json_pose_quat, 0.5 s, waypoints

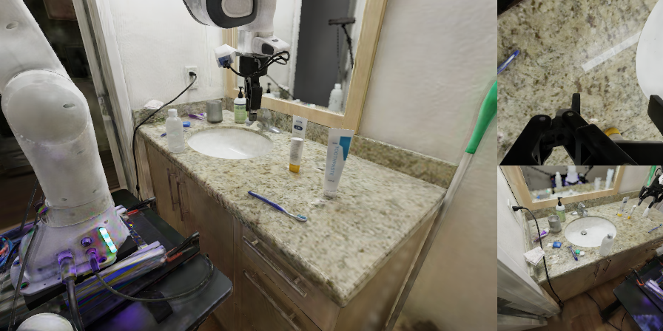R 446 -88 196, 7 12 -99, 62 77 14, 69. Camera -77 -568 386, 65 61 -45, 68 -73 1
{"arm": {"position": [0.446, -0.088, 0.196], "rotation": [0.014, 0.329, 0.942, 0.069], "gripper": 0.069}}

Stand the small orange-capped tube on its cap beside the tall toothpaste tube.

{"arm": {"position": [0.536, -0.178, 0.169], "rotation": [-0.071, 0.520, 0.846, 0.095], "gripper": 0.062}}
